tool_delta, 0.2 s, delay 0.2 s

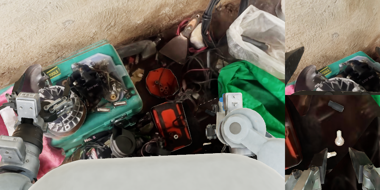R 219 1136 268, -2 98 19, 100 1 2, 35. L -220 836 332, 9 28 96, 100 -2 -9, 101. Camera 1207, 0 95 32, 100 0 0

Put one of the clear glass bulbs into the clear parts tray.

R499503513499498500499
